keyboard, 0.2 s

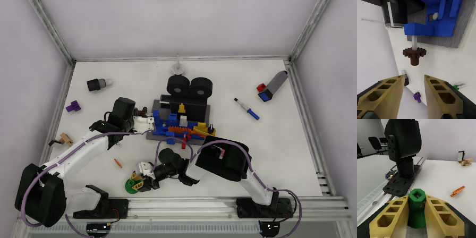R -187 916 244, -93 22 -30, -29 4 95, 24. L -196 830 485, 7 73 68, -9 68 -72, 36. Camera 966, -2 87 49, 100 2 0

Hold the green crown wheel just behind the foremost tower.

R> f1 s1 x24
